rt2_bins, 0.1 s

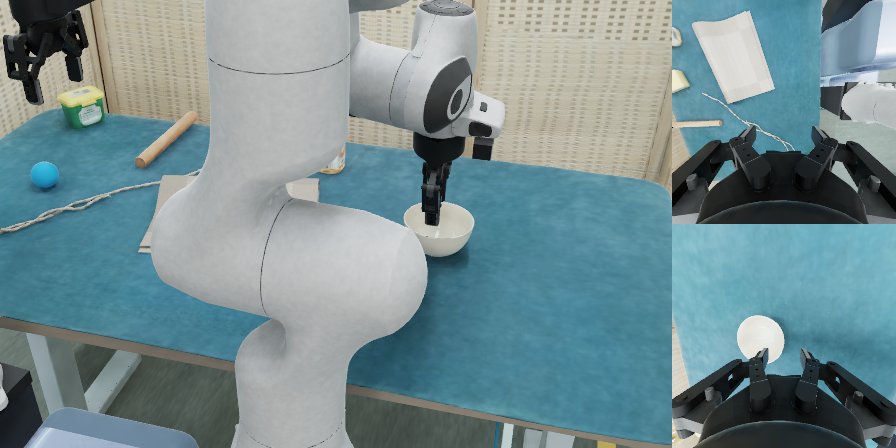R 482 -294 134, 17 1 -99, -98 -7 -17, 50. L 331 251 310, 0 1 -100, -100 1 0, 85. Camera -507 -474 739, 79 28 -54, 33 -94 0

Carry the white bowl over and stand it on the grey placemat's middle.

0 128 128 126 128 128 128 104 128 128 128 128 128 128 0
